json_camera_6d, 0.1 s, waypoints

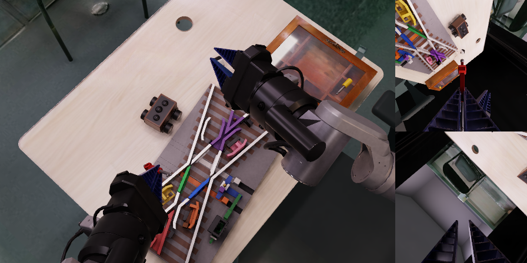R 37 -146 812, -46 -58 67, -34 81 47, 20. L -75 72 774, 19 -52 83, -50 -78 -37, 6. Camera 1024, 0 -34 -94
{"right": {"position": [0.037, -0.146, 0.812], "rotation": [0.820, 0.009, 0.572, -0.338, 0.814, 0.472], "gripper": 0.020}, "left": {"position": [-0.075, 0.072, 0.774], "rotation": [-0.847, 0.346, 0.405, -0.498, -0.783, -0.373], "gripper": 0.006}}

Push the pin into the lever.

{"right": {"position": [0.051, -0.163, 0.813], "rotation": [0.823, 0.065, 0.565, -0.383, 0.798, 0.465], "gripper": 0.025}, "left": {"position": [-0.062, 0.082, 0.775], "rotation": [-0.821, 0.373, 0.434, -0.531, -0.777, -0.337], "gripper": 0.000}}
